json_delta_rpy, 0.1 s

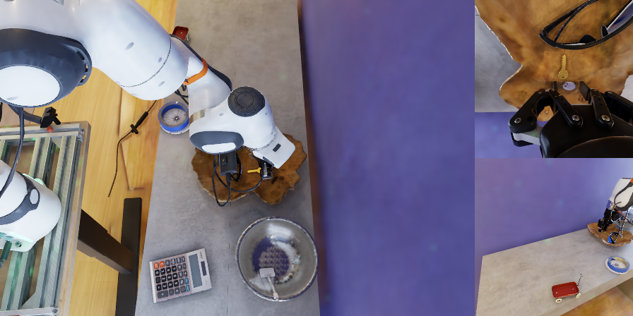R 603 113 35, 20 7 -98, 2 100 8, 50. Camera 492 -321 937, 3 45 -89, 100 -7 0

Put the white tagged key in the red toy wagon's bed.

{"arm": {"position": {"x": 0.4, "y": 0.1, "z": 0.0}, "grip": 0.58}}
